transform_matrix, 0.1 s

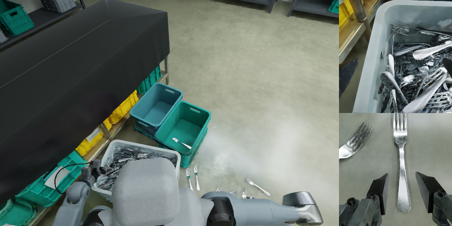R 115 -566 63, 39 -18 -91, -42 -91 0, 37. L 413 337 361, 77 -20 -61, -26 -97 -1, 101. Camera -107 -56 1471, 62 -4 -79, -10 -99 -3
right matrix: 0.819 -0.425 0.385 0.115 -0.385 -0.905 -0.180 -0.566 0.425 0.000 -0.905 0.063; gripper: 0.037
left matrix: 0.588 -0.257 0.767 0.413 -0.166 -0.966 -0.197 0.337 0.792 -0.011 -0.611 0.361; gripper: 0.101

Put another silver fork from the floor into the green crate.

right matrix: 0.817 -0.438 0.375 0.110 -0.395 -0.899 -0.189 -0.568 0.420 0.006 -0.907 0.057; gripper: 0.038
